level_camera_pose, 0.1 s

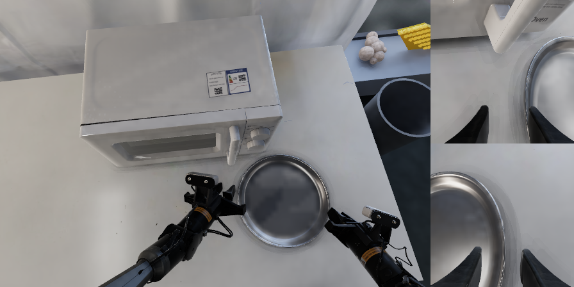R 315 730 68, -16 70 69, 87 43 -24, 31. L 27 734 137, 46 65 61, 89 -39 -25, 31. Camera 785, 0 94 34, 100 0 0
R579683267484570569587543476031 L507684284546565561589461475031

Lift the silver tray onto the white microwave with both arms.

R579682267483570570587543477031 L512685285548565559588459474031
